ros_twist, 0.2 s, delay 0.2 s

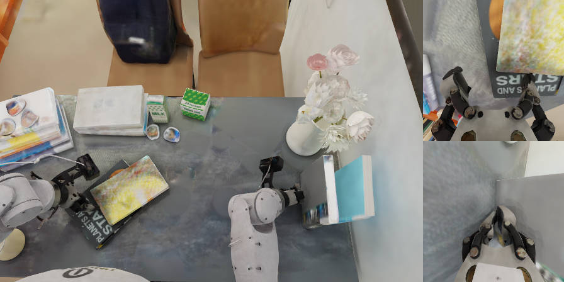R 328 -425 19, 31 -67 -67, 0 -71 71, 0. L 324 230 39, 26 -19 -95, -77 -63 -9, 113. Camera 161 -176 871, 37 2 -93, 1 -100 -2

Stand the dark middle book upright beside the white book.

right_twist: {linear: {x: 0.001, y: -0.070, z: 0.003}, angular: {x: -0.01, y: 0.00, z: 0.01}}
right_gripper: {position: 0.000}
left_twist: {linear: {x: 0.000, y: 0.000, z: 0.000}, angular: {x: 0.00, y: 0.00, z: 0.00}}
left_gripper: {position: 0.113}
